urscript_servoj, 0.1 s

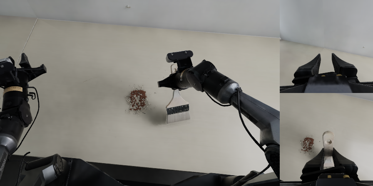R joints 35 98 -67 -9 40 24, 343 -88 153, 40 15 -90, 30 -95 -3, 23. L joints 22 62 -22 -2 -23 2, 304 429 279, 91 38 -16, 39 -92 1, 35. Camera -24 17 790, 43 3 -90, 9 -100 1
servoj([0.6159, 1.7034, -1.1666, -0.1586, 0.7061, 0.4108]) # right
rq_move(195) # right
servoj([0.3776, 1.0840, -0.3754, -0.0337, -0.3979, 0.0275]) # left
rq_move(164) # left

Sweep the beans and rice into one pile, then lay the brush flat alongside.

servoj([0.4908, 1.7638, -1.1940, -0.1111, 0.8252, 0.3844]) # right
rq_move(255) # right
